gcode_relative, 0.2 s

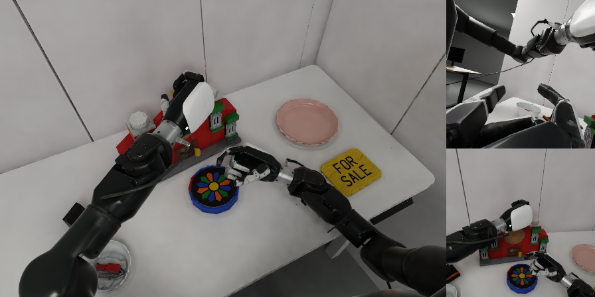R 437 -52 168, -34 87 36, 94 26 24, 46, tips -10 116 178, -8 185 179, -9 118 108, -35 125 113, -59 129 105. L 632 -17 272, 96 8 -26, 8 -100 0, 47, tips 9 115 182, 9 185 180, 12 122 112, 39 125 116, 64 129 106. Camera 92 140 789, 53 -28 -80, -46 -89 0

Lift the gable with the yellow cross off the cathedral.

T1 G91 G1 X0.0 Y0.0 Z0.0 A0.0 B0.0 C0.0 S53.1
T2 G91 G1 X4.2 Y0.3 Z-1.7 A0.0 B0.0 C0.0 S43.9
